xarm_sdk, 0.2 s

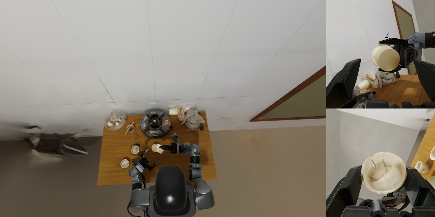R 254 54 203, 5 99 16, 19 15 -97, 52. L 214 94 193, 51 -74 44, -72 -65 -26, 81. Camera 63 34 1166, 42 0 -91, -1 -100 -1
right.set_servo_cartesian([254.4, 54.1, 202.7, -80.6, -10.4, -4.4])
right.set_gripper_position(539)
left.set_servo_cartesian([214.2, 93.9, 193.5, -30.9, -59.2, 159.4])
left.set_gripper_position(842)

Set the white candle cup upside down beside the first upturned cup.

right.set_servo_cartesian([251.9, 57.0, 204.9, -79.8, -10.2, -3.5])
right.set_gripper_position(282)
left.set_servo_cartesian([214.3, 94.0, 193.3, -30.8, -59.3, 159.3])
left.set_gripper_position(850)
